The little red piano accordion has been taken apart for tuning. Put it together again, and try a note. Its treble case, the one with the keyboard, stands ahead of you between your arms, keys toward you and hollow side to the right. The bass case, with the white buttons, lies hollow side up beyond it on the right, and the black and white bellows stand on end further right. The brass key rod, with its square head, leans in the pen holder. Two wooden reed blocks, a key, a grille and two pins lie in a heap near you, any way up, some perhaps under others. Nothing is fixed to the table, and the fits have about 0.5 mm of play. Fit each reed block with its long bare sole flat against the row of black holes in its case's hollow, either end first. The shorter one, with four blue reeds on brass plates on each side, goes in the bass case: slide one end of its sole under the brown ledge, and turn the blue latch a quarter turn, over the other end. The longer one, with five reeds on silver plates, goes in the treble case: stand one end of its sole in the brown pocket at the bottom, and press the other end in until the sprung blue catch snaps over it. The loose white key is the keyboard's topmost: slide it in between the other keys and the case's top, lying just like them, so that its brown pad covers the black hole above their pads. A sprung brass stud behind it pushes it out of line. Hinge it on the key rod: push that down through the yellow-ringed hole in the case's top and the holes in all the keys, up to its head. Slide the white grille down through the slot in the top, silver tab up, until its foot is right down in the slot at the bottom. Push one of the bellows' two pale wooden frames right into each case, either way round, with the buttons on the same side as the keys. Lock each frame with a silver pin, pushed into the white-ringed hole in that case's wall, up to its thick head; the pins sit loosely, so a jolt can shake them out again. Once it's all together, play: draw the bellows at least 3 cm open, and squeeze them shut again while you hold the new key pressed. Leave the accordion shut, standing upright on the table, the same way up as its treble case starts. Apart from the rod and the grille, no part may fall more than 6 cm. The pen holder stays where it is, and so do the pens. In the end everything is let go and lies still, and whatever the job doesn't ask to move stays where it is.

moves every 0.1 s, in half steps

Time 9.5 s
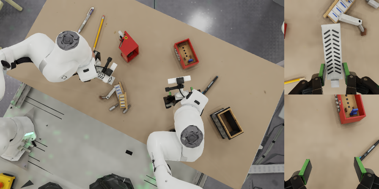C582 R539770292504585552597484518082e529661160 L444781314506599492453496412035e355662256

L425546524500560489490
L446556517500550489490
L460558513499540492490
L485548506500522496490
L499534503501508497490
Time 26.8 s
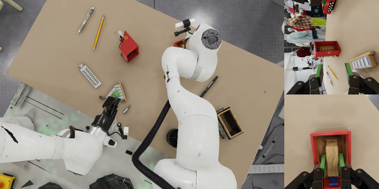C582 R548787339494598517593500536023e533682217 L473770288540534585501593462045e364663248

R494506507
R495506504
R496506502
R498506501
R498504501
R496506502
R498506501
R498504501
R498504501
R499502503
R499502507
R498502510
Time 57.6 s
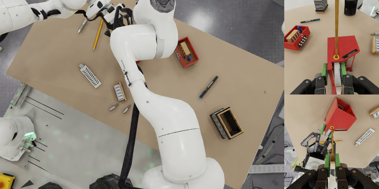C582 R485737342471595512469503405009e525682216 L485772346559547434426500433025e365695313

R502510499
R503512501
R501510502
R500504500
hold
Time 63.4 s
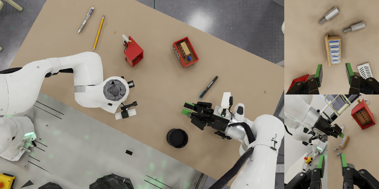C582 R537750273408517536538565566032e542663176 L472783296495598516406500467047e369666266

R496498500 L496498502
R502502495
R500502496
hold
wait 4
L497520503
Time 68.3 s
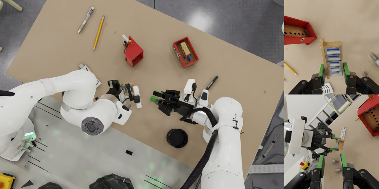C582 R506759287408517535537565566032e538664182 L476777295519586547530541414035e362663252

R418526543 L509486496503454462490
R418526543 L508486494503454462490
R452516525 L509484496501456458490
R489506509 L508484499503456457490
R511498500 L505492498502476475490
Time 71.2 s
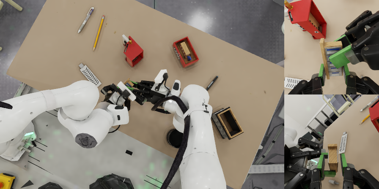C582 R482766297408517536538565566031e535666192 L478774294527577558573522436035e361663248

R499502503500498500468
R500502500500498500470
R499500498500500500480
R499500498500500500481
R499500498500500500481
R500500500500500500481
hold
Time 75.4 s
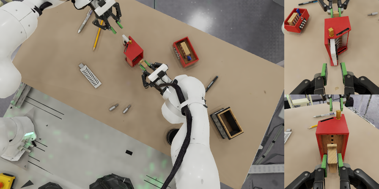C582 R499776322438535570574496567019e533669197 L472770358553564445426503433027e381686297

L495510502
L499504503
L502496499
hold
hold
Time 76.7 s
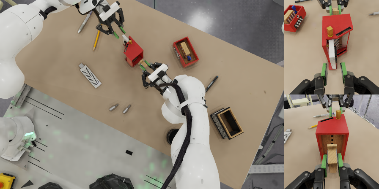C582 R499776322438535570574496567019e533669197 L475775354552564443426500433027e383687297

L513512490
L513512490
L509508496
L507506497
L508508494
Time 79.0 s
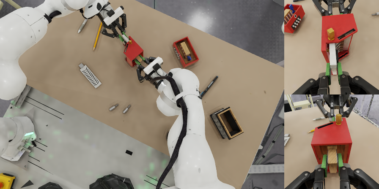C582 R493778329437535569574500568019e533672203 L479779351551564443426500433012e385688296

R492502508
R492508508
R495516504
R500510500
R498506501498500496490
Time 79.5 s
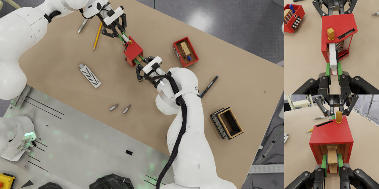C582 R492779330437535569574500568019e533673205 L479779351552564443426500433012e384688296

R497504503495500493490
R495504504490502491490
R493502505489502490490
R495502504489500490490
R495502504490500491490
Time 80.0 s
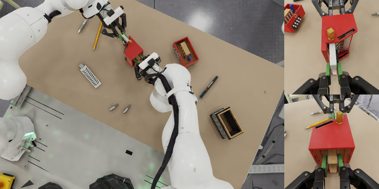C582 R491779331440544567574500567019e531673204 L479779351552564443426500433012e384688296

R493500505490500493490
R493500505492500492490
R493500505492500492490
R493498505493500494490
R495500504
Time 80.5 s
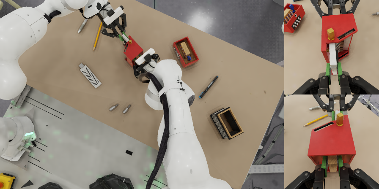C582 R491779332443553563574500567019e529673204 L479779351552564443426500433012e384688296

R496500502
R496500502
R496500502
R496500502
R496500502
R496500502
R496500502
R498500501500500500514 L501500497500500500514
R500500500500500500508 L499500498500500500512
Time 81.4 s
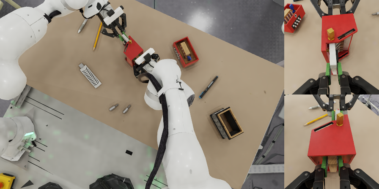C582 R491779332444553563574500567022e529672204 L479779351551564443426500433016e384688296

R502500499500500500508 L499500498500500500512
L497500503
R522492475 L494498507
R539484454 L494494507
R535482456 L496496506
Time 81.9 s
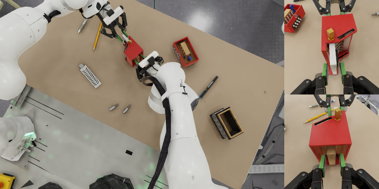C582 R495777327444553563575499567026e530670200 L478778351552564443426500433024e384688296

R537484460496498500500 L488486512
R541490460489500496500 L482480519
R559484450489502494500 L475472527
R558480448486502493500 L468482512
R555488452483502490500 L464494498
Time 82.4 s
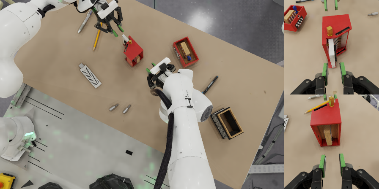C582 R508774317448562559576502565026e530665188 L473773355552564443426500433024e382686297

R559490455480502489500 L461500491
R540490467488502492500 L472500497
R541492464486502493540 L470506491
R549492463485502491540 L467512484
R564488452482502488540 L458512479
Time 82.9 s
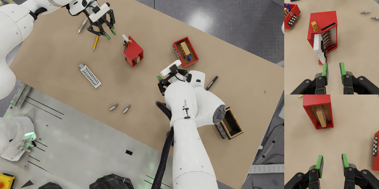C582 R520772310454572552577504563037e530663181 L466774352551564443426500433024e378683295

R540488463486502493540 L470506487
R541494464486502493534 L472508486501502502500
R549494463485504491525 L467512484
R564488452482504488517 L456512480
R540488463488502492508 L468506488
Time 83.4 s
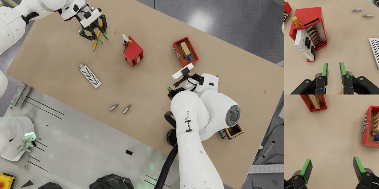C582 R534768300462582542580506560080e530661172 L456777348551564443426499433024e374678291

R537492466486502493500 L470508487
R548494461485504491500 L469510485503502501500
R566486451481504487500 L458512479
R541486464488502492500 L470506487
R537492466488504492500 L470508487501500502506
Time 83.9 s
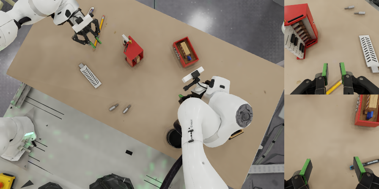C582 R546766291470589533582506557080e529661166 L448779343550565443425500434024e370675288

R549494463485504491500 L468512486501502502506
R564486452481504487500 L458512479502502499505
R542488466488504492500 L470506487
R538492468488504492500 L470508487
R548494461486504489500 L467510484
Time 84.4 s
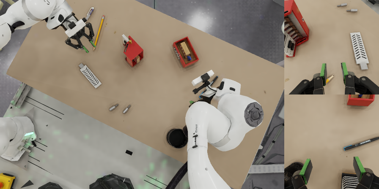C582 R558764283479595523584506553080e528661164 L440781339550565443424500434030e367672285

R564486452483504486500 L456512480
R540486467488504492500 L468506488
R538492468488504492500 L473506488501500502500
R549492463486504489500 L469510485
R560488454484504488500 L459512481
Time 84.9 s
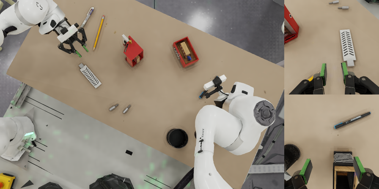C582 R572761274489599512587503549080e528661162 L432783335549565443425499434030e363670282

R540488467488504492500 L468506488
R532492473490504493500 L475506489503502501500
R529494476492502492500 L481506491
R531494476492502492500 L478506490
R523494479493502494500 L482504493
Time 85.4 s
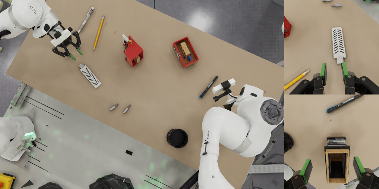C582 R580759268496600505588501547080e528661162 L426784332549566443424500435030e361668280

R518496481494502496500 L485504496
R513496485495502498500 L489504496
R511496486495502498500 L490502498
R512498488 L490502498
R512500488497500497500 L488502499
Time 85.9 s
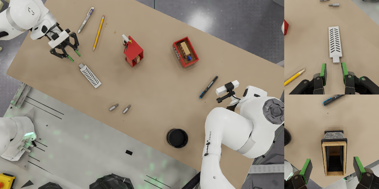C582 R583758265498600501589501546080e528661162 L424785331549566443424500435030e360668279

R514498487497500497500 L488504497
R508498492 L490502498
R502498495
R500502496
R500502496
R500502496
R500502496
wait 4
R500520500 L510514489
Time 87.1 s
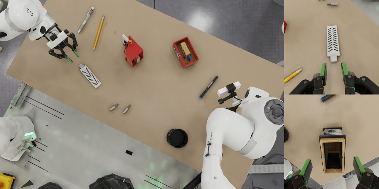C582 R585757264500600500589500546080e528661162 L422786330549566443424500435030e359667279

R498536501 L518524481
R500540504 L521526478
R501530506 L517520484
R502520504 L512514488
R501520502 L512514488
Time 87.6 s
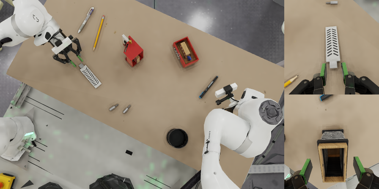C582 R585765264499600500589501546080e529661164 L426791326548566443424500435030e361668279

R499520503 L511514491
R500512504 L507508495
R500510504 L507508495
R502512504 L510510493
R501516502 L511512491
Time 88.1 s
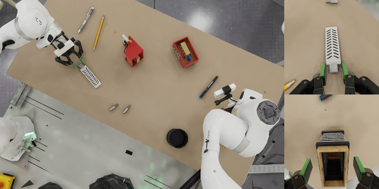C582 R585769264499600500589501546080e530661165 L427793324548566443424500435030e361668279

R501516502 L510510493
R501508502 L505504496
R500502504
R500500504499500498460 L502502499500500500470
R500500504499500498460 L502502499500498500470
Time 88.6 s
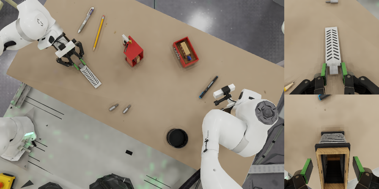C582 R585770264500600500589500546073e530661166 L428793323548566443424500435023e362668279

R499502503500500500460 L502502499500500500473
R501502502500500500460 L502502499500500500482
R501502502500500500460 L502502499500500500483
R501502502500500500460 L500502500500500500483
R501500502500500500460 L500502500500500500483
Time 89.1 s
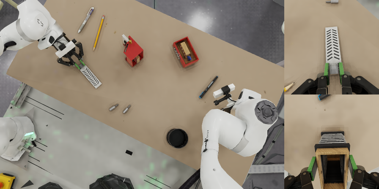C582 R585770264500600500589500546061e531661166 L428793323549566443424500435017e362668279

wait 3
L503462501497496503490
L503422501496492506490
L510398502487474519490
L512408503477458532490
L521432502474456535490
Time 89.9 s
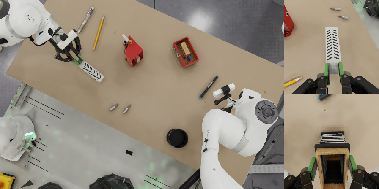C582 R585770264500600500589500546061e531661166 L430778324550567446439483422017e355664271

L526432504475456533490
L527430506475454533490
L525432507475452533490
L530434509472454532490
L533434510473454529490
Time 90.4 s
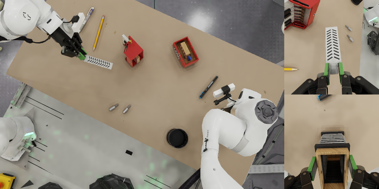C582 R585770264500600500589500546061e531661166 L438761326552570452486451414017e350662264

L534438509472452530490
L534438507473452529490
L536440508473452529490
L535442511473452527490
L537446510473452527490
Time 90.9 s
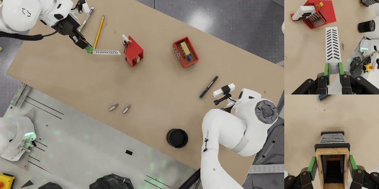C582 R585770264500600500589500546061e531661166 L448746329554572457537434435017e350662261

L537448510473450527490
L537450510472450525490
L537452510471450524490
L537460510471450524490
L540462511471450524490
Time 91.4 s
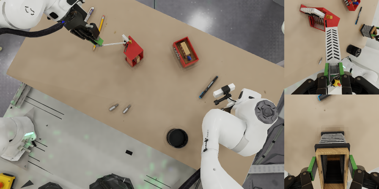C582 R585770264500600500589500546061e531661166 L460734332557574464575436486017e351662261

L540466511470450522490
L536468513470450522490
L533474511470450522490
L535478511469450520490
L533484510470448517490
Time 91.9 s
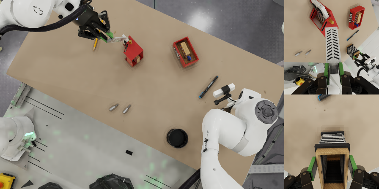C582 R585770264500600500589500546061e531661166 L469728335558575470579455541017e355663263

L531488510470448517490
L530490509470448517490
L528494509469450518490
L526504508468448516490
L523510507469448514490
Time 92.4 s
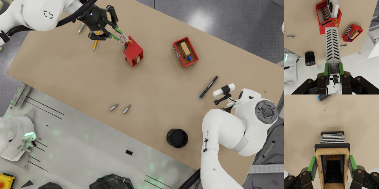C582 R585770264500600500589500546061e531661166 L477729337560576476553484583017e358663264

L519526505473452512490
L515538504472454510490
L508526503485474505490
L503504501498494501490
L497488499
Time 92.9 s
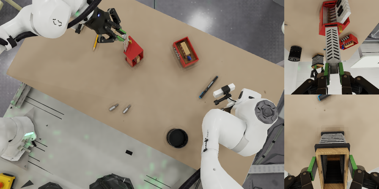C582 R585770264500600500589500546061e531661166 L480735338561576480531500595017e359664265

L496492500
L496496500
L496496500
L497496499
L497496499
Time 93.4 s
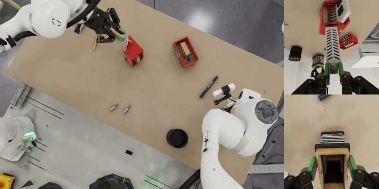C582 R585770264500600500589500546061e531661166 L480734338561576480531500595017e359663265

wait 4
L503506501
L504512500
L504512500501498502490
L504506500
hold
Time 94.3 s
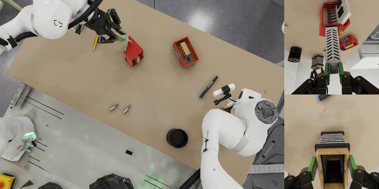C582 R585770264500600500589500546061e531661166 L480735338561577481531500595017e359664265

hold
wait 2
L501506502
L501510502
L503514501
L502514499
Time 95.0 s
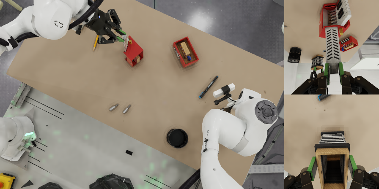C582 R585770264500600500589500546061e531661166 L480737338560577481531500595017e360664265

L502516499
L502514499
L504508500
L504502500
hold
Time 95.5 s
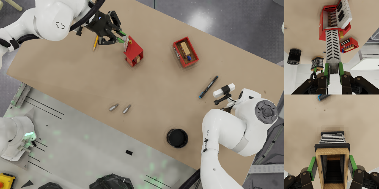C582 R585770264500600500589500546061e531661166 L480740338560577481530500595017e360664266

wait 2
L503522501
L503546501
L502564499
L502558499
L500552500
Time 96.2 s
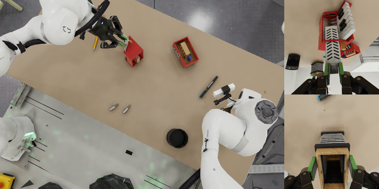C582 R585770264500600500589500546061e531661166 L481750338561577481531500595017e362665268

L500552500
L500534500
L500526500
L500524500
L500532500
